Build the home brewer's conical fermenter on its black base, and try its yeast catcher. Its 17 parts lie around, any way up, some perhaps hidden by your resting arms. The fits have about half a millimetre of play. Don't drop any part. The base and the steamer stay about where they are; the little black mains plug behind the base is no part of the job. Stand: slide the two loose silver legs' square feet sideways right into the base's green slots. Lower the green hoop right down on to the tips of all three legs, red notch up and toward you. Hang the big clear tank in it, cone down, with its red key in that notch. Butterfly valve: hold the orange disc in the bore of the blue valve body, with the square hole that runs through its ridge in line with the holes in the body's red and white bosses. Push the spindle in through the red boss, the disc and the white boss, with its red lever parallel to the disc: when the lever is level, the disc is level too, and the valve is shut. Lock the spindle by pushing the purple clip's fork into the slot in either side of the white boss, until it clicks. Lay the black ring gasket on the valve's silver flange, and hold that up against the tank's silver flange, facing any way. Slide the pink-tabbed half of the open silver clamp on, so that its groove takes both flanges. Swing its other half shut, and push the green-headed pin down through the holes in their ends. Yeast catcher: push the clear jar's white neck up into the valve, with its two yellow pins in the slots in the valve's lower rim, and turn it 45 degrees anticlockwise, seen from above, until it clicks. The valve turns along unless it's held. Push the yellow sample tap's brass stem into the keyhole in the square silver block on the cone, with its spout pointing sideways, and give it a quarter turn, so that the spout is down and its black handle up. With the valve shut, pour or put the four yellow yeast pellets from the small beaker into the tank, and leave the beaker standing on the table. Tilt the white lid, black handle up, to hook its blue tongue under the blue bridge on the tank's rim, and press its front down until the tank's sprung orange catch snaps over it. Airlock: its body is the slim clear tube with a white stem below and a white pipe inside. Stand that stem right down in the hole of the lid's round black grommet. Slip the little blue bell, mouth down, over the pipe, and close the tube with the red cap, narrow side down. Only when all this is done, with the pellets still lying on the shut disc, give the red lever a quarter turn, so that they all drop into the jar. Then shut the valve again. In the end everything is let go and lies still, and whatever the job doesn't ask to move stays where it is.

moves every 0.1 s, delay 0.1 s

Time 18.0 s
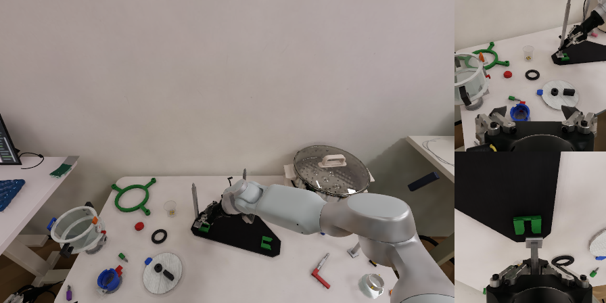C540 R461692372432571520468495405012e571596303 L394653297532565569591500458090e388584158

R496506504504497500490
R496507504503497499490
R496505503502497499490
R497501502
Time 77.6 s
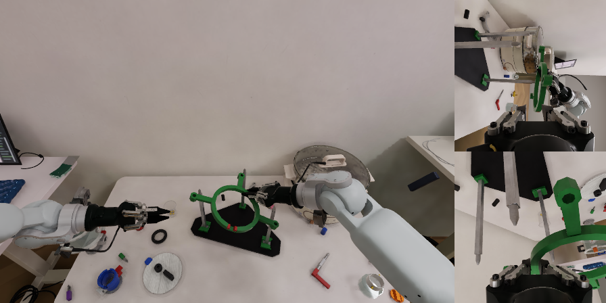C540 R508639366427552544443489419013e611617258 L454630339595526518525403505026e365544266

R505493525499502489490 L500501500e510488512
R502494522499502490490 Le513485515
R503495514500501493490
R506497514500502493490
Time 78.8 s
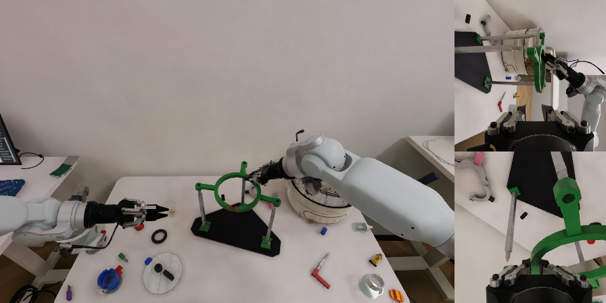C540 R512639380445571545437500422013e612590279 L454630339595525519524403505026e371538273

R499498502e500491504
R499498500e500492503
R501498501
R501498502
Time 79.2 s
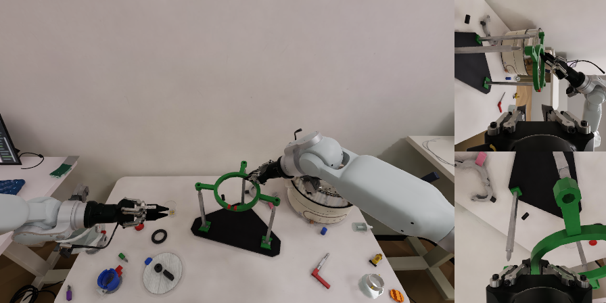C540 R511639380446571545437500423013e612587280 L454631339595526518525403505026e373537274

R499498501
hold
hold
hold
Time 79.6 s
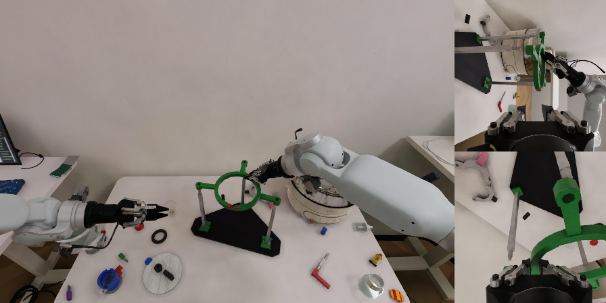C540 R511639381446571545437501423013e612587280 L454631339595525518525403505026e373536275

hold
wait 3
R501505499499502499490
R501509499498505499490
R498510497498503500490
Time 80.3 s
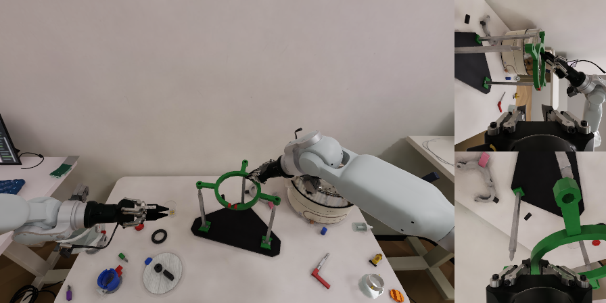C540 R512640381448572547434500425013e612587280 L454631339595525518525403505026e373536275

R498510497
R499508499e502485502
R500509499e503481503
R505508501
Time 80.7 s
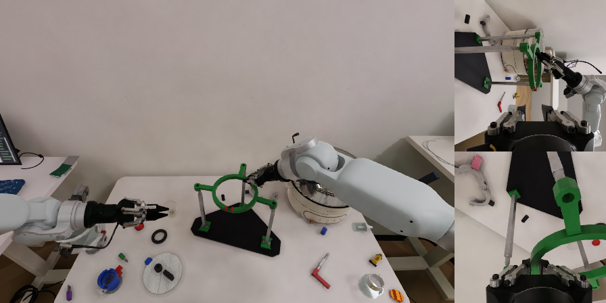C540 R510643380447571546434499425013e612585281 L454631339595525518525403505026e373536275

R505509501
R505511500
R504513499e501486502
R504513499e501486502
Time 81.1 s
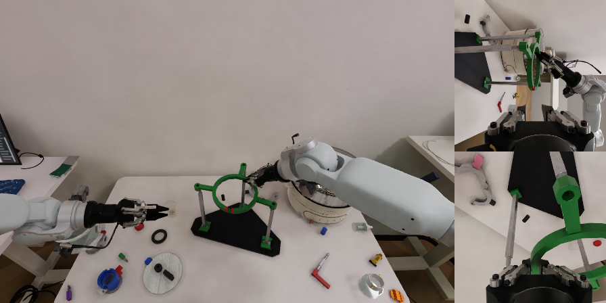C540 R510643381446570547434499425013e612582281 L454631339595525518525403505026e373536275

R506513498
R505513498
R505513498
R505513498
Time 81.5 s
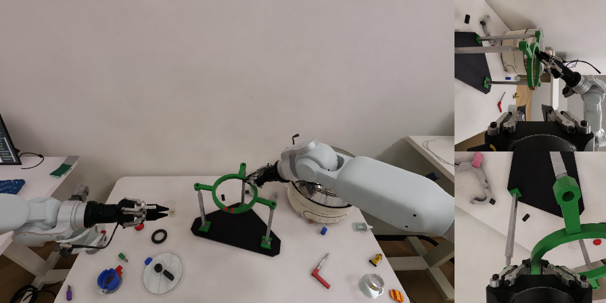C540 R510643381446570547434500425013e612578282 L454631339595525518525403505026e373536275

R505513498
R505513498
R505513498
R505513498
R505513498
R505513498
R505513498
R505513498
R504509498
R504504499
R503501499500500499490
R501497500e501484501
R500493500e501480502
R499490501
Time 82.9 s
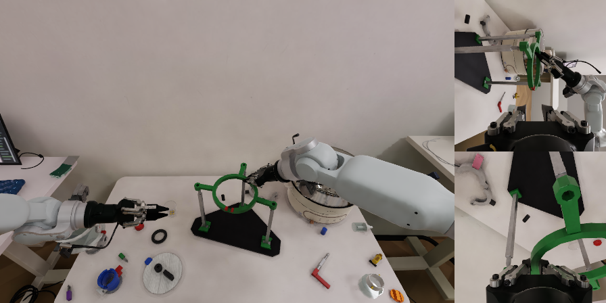C540 R510643381447571546434499425013e612576282 L454631339595525518525403505026e373536275

R498492501
R499497500
hold
hold
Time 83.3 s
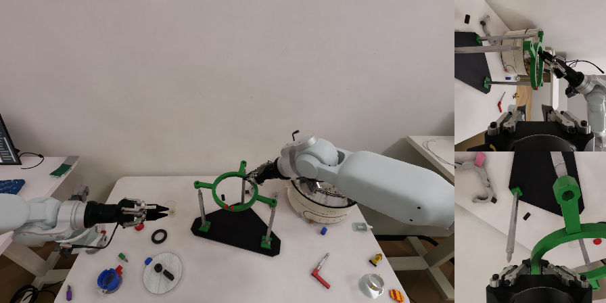C540 R510641381447571547434500425013e612573283 L454631339595525518525403505026e373536275

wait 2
R502503498498500499490
R505507498496500498490
R504506500497500498490
R502503501e497484504
R499502500e497482504
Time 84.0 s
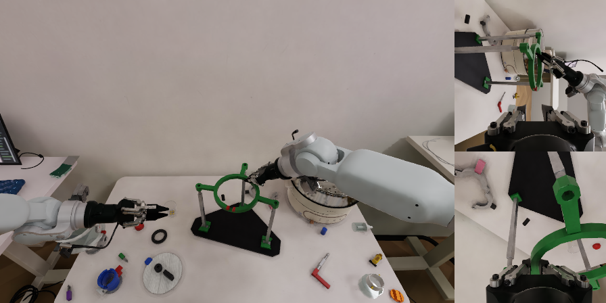C540 R511643380448574543434498425013e611572284 L454631339595525518525403505026e373536275

R502502502
R501504502
R500507501
R500506500e497490503
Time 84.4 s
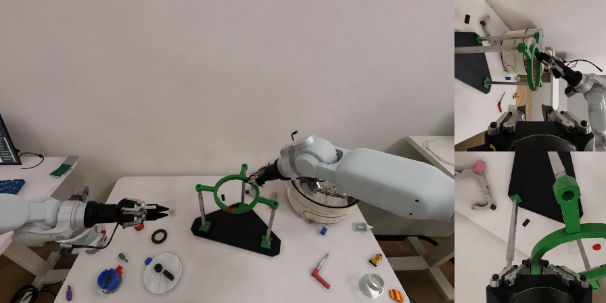C540 R511644381449574544434499425013e611568285 L454631339595525518525403505026e373536275

R500508500e497488503
R501507501
R500505501
R500502500
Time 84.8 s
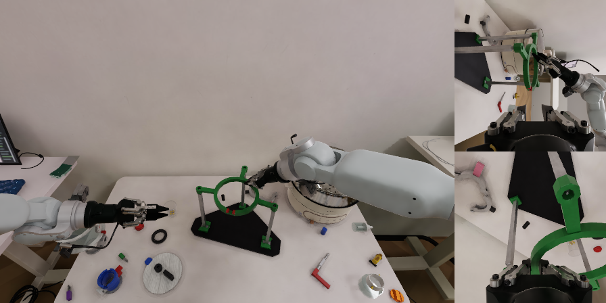C540 R511646380449574544434499425013e610566285 L454631339595525518525403505026e373536275

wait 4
R500501500500500500514
R500501500500500500512
R500501500500500500510
hold
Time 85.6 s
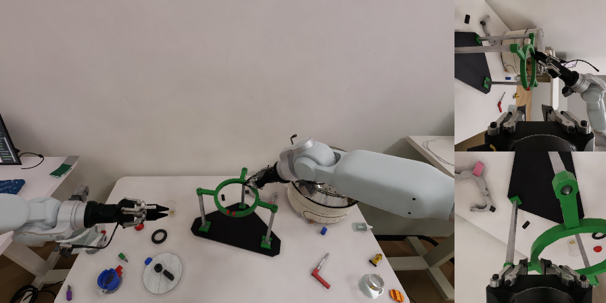C540 R511646381449574544434499425023e610566286 L454631339595525518525403505026e373536274

hold
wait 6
R503496498 L485503498501499507508
R506491495 L470505496503498513508
R506490496 L473502497503498511506
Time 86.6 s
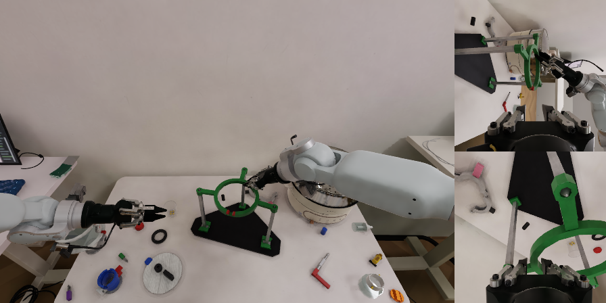C540 R512646379449574543434499425023e611565285 L448632338592534520534406503032e373533272

R507487496 L478503497502498509500
R508486493e507483492 L477507496502498510500e507481494
R510483493e508480490 L473509496502498511500e508480495
R511483494 L474510495502498511500
